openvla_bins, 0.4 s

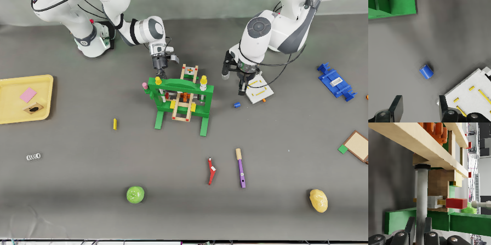R -106 -159 1114, 11 99 10, -10 11 -99, 12. L 258 -151 981, 9 39 92, 24 -90 36, 44. Camera 1061, -4 -32 -95

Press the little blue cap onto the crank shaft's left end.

128 128 128 128 128 128 0 142 136 135 131 104 77 133
